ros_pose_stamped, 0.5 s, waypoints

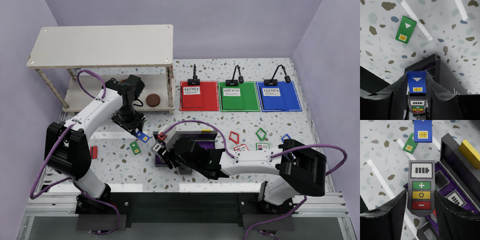R 169 71 115, 50 73 -47, 81 -58 -2, 40. L 252 182 119, 2 8 -100, 82 -58 -3, 29. Camera -176 -5 964, 49 2 -87, 0 -100 -2
right_pose: {position: {x: 0.1692, y: 0.0712, z: 0.1153}, orientation: {x: -0.764, y: -0.388, z: -0.454, w: 0.244}}
right_gripper: {position: 0.0398}
left_pose: {position: {x: 0.2518, y: 0.1821, z: 0.1194}, orientation: {x: -0.888, y: -0.458, z: -0.026, w: 0.032}}
left_gripper: {position: 0.0289}

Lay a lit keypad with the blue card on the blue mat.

right_pose: {position: {x: 0.1692, y: 0.0712, z: 0.1154}, orientation: {x: -0.764, y: -0.388, z: -0.455, w: 0.244}}
right_gripper: {position: 0.0000}
left_pose: {position: {x: 0.2481, y: 0.1827, z: 0.1174}, orientation: {x: -0.888, y: -0.458, z: -0.023, w: 0.032}}
left_gripper: {position: 0.0000}
